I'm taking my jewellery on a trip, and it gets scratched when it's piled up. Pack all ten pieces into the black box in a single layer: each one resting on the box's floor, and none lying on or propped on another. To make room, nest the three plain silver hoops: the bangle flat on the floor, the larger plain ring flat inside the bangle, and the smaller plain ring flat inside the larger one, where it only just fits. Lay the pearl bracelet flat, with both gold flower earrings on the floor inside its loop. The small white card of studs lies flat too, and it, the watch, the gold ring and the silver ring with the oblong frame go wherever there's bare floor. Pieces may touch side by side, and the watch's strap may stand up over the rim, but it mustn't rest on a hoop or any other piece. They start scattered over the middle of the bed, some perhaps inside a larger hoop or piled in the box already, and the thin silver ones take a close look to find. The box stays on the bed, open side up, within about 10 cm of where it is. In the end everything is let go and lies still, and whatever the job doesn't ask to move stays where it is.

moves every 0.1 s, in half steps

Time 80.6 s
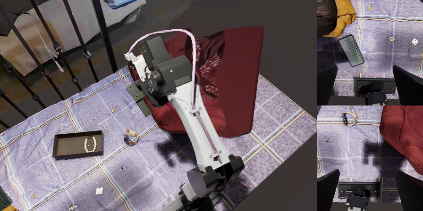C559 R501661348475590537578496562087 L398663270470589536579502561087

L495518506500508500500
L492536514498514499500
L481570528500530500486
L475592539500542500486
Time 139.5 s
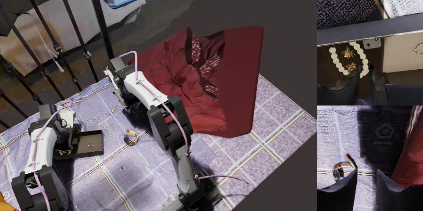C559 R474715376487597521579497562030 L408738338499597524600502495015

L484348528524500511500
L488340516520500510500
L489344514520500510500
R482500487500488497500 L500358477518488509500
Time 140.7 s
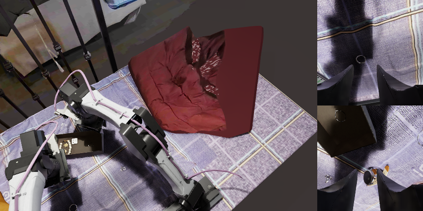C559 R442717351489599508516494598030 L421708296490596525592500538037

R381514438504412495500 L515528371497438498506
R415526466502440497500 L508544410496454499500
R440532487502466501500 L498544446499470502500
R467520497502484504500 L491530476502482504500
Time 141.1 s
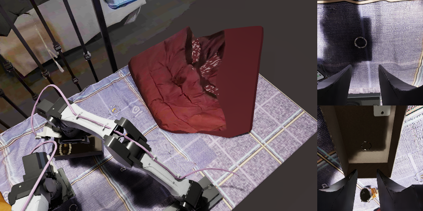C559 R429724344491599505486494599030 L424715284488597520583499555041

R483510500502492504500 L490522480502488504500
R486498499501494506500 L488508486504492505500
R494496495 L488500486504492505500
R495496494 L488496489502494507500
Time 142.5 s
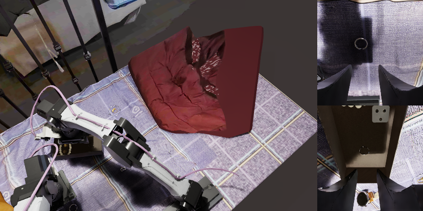C559 R428725345489599505484493598030 L424718283488597519582499557041

R497496498 L491496488502494504500
R498496499 L491496488502496504500
R497496498 L491496488502496504500
R497496498 L490496487502496504500
R497496498 L491496488502496504500
R498496499 L491496488502496504500
R498496499 L491496488502496504500
R497496498 L491496488502496504500
R497496498 L491496488502496504500
R497496498 L492496491502496504500
R498496499 L492496494
R498496499 L495498496
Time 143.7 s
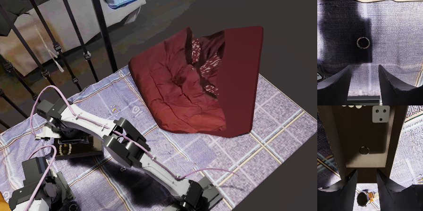C559 R428725345489599505484493598030 L424717282487597520581499559041

R497496498 L497500498
R497496498
R497496498
R498496499
R498496499
R497496498
R498496496
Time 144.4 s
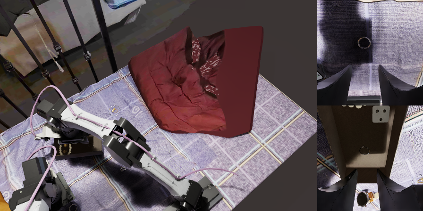C559 R428725345489599505484493598030 L423717282486597520581500559041

R497496498
R498496499
R498512493496500499500
R494528488490500500500
R497540490492500497500
R499548494494500495500
R501548496495500494500
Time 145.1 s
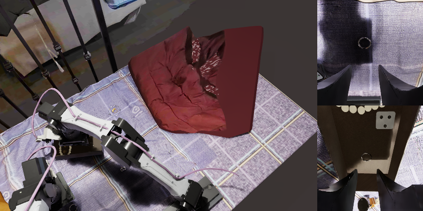C559 R427730344490600502484496599030 L423717282486597520581500559041

R501546496495500494500
R498542496496500495500
R496534499
R496526499498500499500
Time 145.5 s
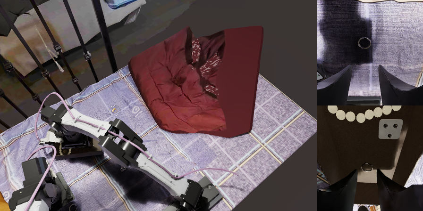C559 R427736344493600500484499599030 L423717282486597520581500559041

R500522497497500498500
R504528495496500495500
R505534494495500494500
R501520496498500496500
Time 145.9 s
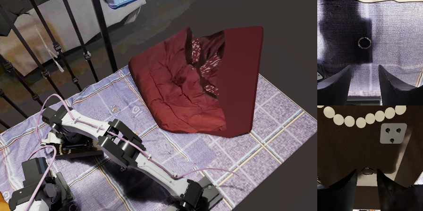C559 R428738344494600500484500599030 L423717282486597520581500559041

R500510497
R500510497
R498510499
R498510499
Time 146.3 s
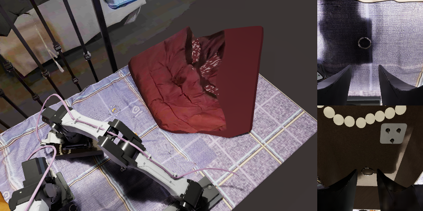C559 R428738344495600499484500599030 L423717282486597520581500559041

R498510499
R498510499
R498510499
R498510499
R498510499
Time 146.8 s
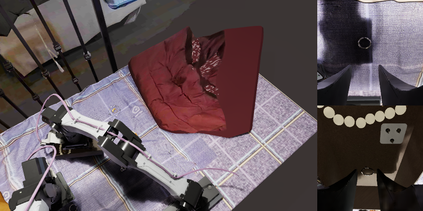C559 R428738344495600499484500599030 L423717282486597520581500559041

R498510499
R498510499
R498510499
R498510499
R498510499
R500510500
R500510500
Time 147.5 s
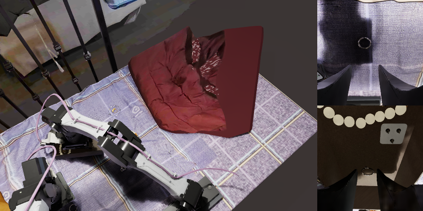C559 R428738344495600499484500599030 L423717282486597520581500559041

R500510500
R500510500500500500482 L500510500489526492500
R500510500500500500482 L501522498476550482500
R501512496497500500489 L503538502474552481500
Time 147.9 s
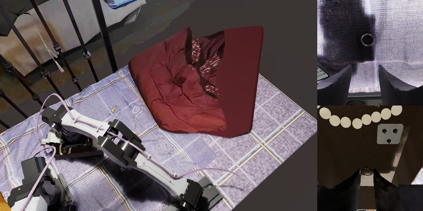C559 R427738345495600500484499599019 L423720279491599513586501550041

R502512494497500500493 L501542516486544485500
R503512492497500500493 L502538517497530490500
R503514492496500499493 L501536518502518494500
R503512492 L505536506498512493500
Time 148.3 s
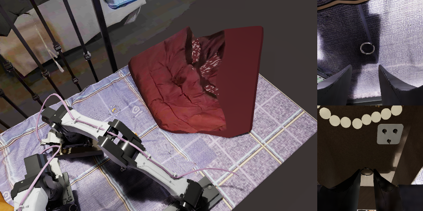C559 R427738345495600500484499599019 L422725282495599512592500539041

R503512492 L511538496494508491500
R503512492 L511528496494506491500
R503512492 L510520497496504492500
R503512492 L508516499495504494500
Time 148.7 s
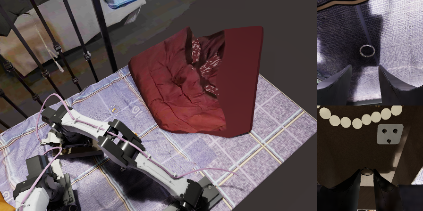C559 R427738345495600500484499599019 L422727281496599512593500538041

R503512492 L508516499495504494500
R503512492 L508514499495504494500
R502512491 L508514499495504494500
R502512491 L508514499495504494500
R503512492 L508514499495504494500
R503512492 L508514499495504494500
R503512492 L508514499495504494500
R503512492 L507510500498504493500
R503512492 L506504502
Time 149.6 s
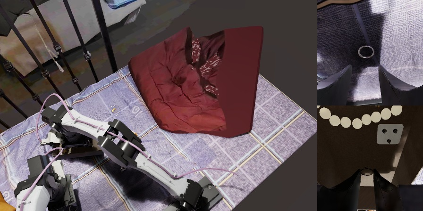C559 R427738345495600500484499599019 L423729281498600510593498537041

R502512491 L503500502
R502512491
R503512492
R503512492
R488472499503500510490
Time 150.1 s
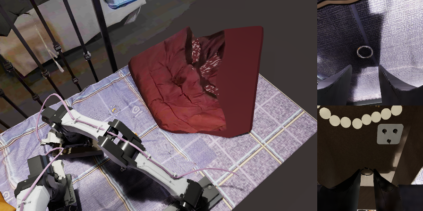C559 R427738345495600500484499599019 L423729281499599510593497536041

R476432505508500519490
R479396504510500523490
R485360504512500527490
R494340498511500526490
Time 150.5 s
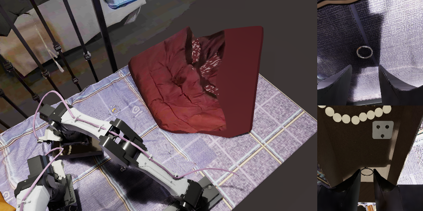C559 R426731346489599503484495599019 L423729281499600510593497536041

R500336493510500523490
R498388489505514516490
R492432487502526511490
R487450488496558512490
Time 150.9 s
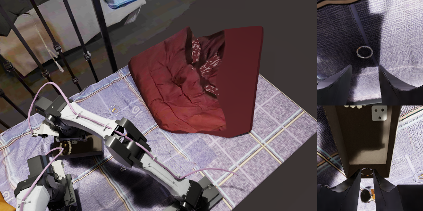C559 R427720344486599505491494599019 L423729281499600510593497536041

R483452490492582514490
R479462492489600514490
R484476491487610510490
R487486490486614509490
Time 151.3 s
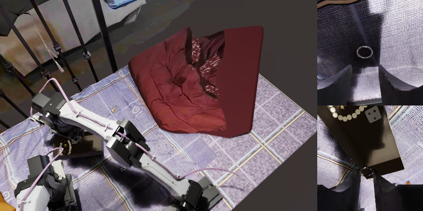C559 R424716341484599506534500594019 L423729281499600510593497536041

R486482495486618509490
R484480501487620510490
R484482505489620512490
R482470507490620513490
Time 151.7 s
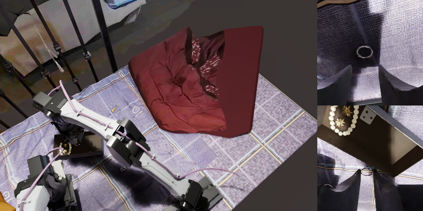C559 R422717339485599506579508561019 L423729281499600510593497536041

R486458505489620514490
R488452506491622516490
R490448510492622517490
R489462512498602513490
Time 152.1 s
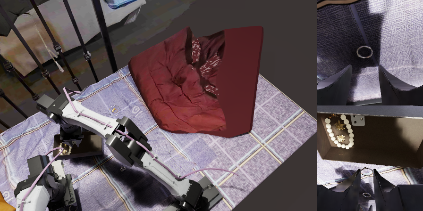C559 R420720337488599506599511510019 L423729281499600510593497536041

R487482510498582509490
R492498511502554507490
R494506508505532504490
R498498509508518503490
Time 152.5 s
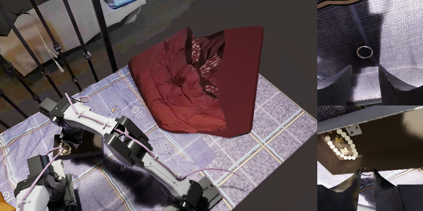C559 R418725337489599506598512484019 L423729281499599510593497536041

R502490511509512504490
R504484511509508502490
R506474509509506502490
R504466511509506504490
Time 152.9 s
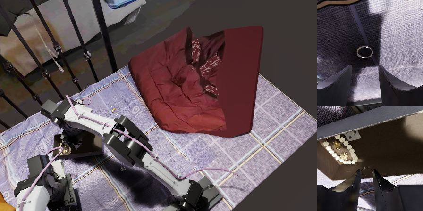C559 R418727337490599506598511481019 L423729281499599510593497536041

R504466511508504503490
R503466510508504503490
R500464510509504504490
R501464508509504504490
R503464510509504504490
R502464511509504504490
R502464511509504504490
R503464510509504504490
R503464510509504504490
R503464510509504504490
R507496520512504497490 L498512499497500500500
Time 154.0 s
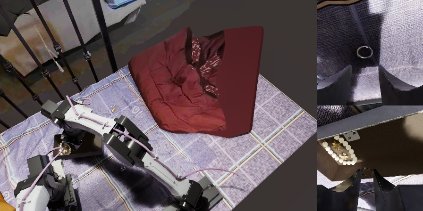C559 R418728337490599506598511481019 L423729281499600510593497536041

R511528531516506489490 L496524499493500500500
R509540524511504488490 L497532500491500498500
R506550515506504489490 L498534503493500500500
R501546508503502492490 L494530508
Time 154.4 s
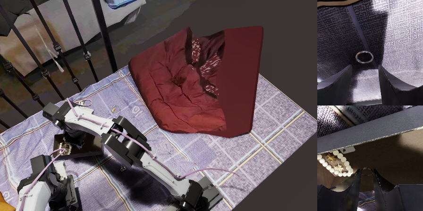C559 R420733339495599509598507481019 L423734280502600505593497536041

R497532510 L493526510499500502500
R500524510502502497490 L496524502496500499500
R504524508502502494490 L500524497493500500500
R506530505500502493490 L500522497493500500500
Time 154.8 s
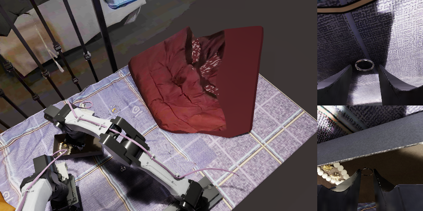C559 R420737339496600509598505480019 L423738280503600501593496536041

R505532504500502493490 L500522497494500498500
R501512506502502497490 L497512500499500502500
R498500509506502499490 L497510500
R498500509 L497510500
R500500507 L497510500
R498500509 L497510500
R500500510 L497510500
R500500510 L497510500
R500500510 L500510500
R500500510 L500510500
R500500510 L500510500
R500500510 L500510500
R500500510 L500510500
R498500509 L500510500
R498500509 L500510500
R500500510 L500508500
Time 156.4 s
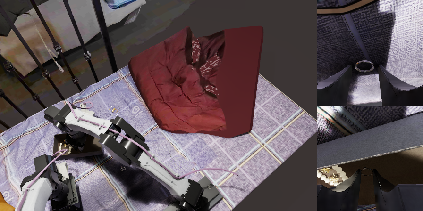C559 R420738339497600508598505480019 L424738280504600500593496536041

R500500510506502499514 L495502506505500504500
R500498510506502499507 L492494514510500507500
R501498508 L492494514510500507500
R505498506 L493494512508500506500
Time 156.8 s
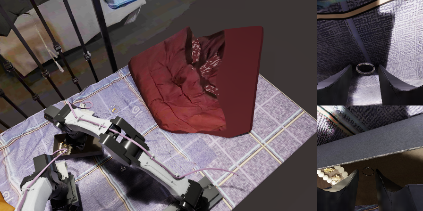C559 R419738340496600509598506480026 L423738281502600502593497536041

R492454514510502507500 L499502502503500502500
R479410524514502518500 L502510497498500499500
R481372526518502523500 L504510495
R482334524518500529500 L502510497
R490314520520500530500 L501510496
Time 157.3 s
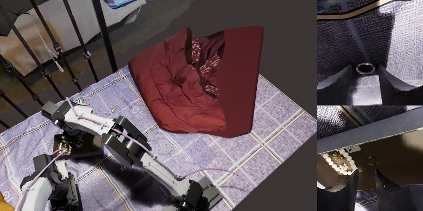C559 R418728340490599512597512480026 L423738281502600502593497536041

R498318519518500529500 L501510496
R536352532521478518500 L501510496
R569384547524454508500 L501510496
R612422564530428497500 L501510496
